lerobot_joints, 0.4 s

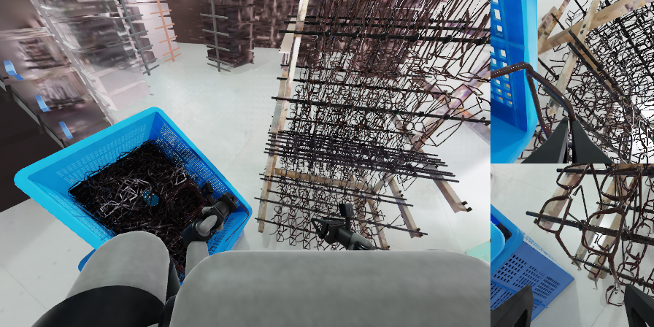R joints 52 32 22 -133 32 25 -26, 368 -231 612, 77 40 -49, 25 -90 -35, 60. L joints 40 0 4 -129 41 45 -2, 455 106 636, 80 -37 -47, 13 -66 74, 3. Torso joints 520. Base. Camera 66 60 1238, 70 0 -72, 0 -100 0
{"right_j1.pos": 51.9, "right_j2.pos": 31.7, "right_j3.pos": 21.7, "right_j4.pos": -132.5, "right_j5.pos": 31.7, "right_j6.pos": 24.6, "right_j7.pos": -26.4, "right_grip.pos": 66, "left_j1.pos": 40.3, "left_j2.pos": 0.1, "left_j3.pos": 4.4, "left_j4.pos": -129.1, "left_j5.pos": 40.9, "left_j6.pos": 45.1, "left_j7.pos": -1.5, "left_grip.pos": 3, "t1.pos": 520.0, "forward.pos": 0.0, "left.pos": 0.0, "turn_left.pos": 0.0}

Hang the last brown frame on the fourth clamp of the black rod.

{"right_j1.pos": 54.3, "right_j2.pos": 35.5, "right_j3.pos": 22.8, "right_j4.pos": -132.0, "right_j5.pos": 36.7, "right_j6.pos": 20.7, "right_j7.pos": -40.9, "right_grip.pos": 67, "left_j1.pos": 41.5, "left_j2.pos": 5.2, "left_j3.pos": 3.8, "left_j4.pos": -129.6, "left_j5.pos": 45.6, "left_j6.pos": 47.6, "left_j7.pos": -13.8, "left_grip.pos": 0, "t1.pos": 520.0, "forward.pos": -0.1, "left.pos": 0.0, "turn_left.pos": 0.0}
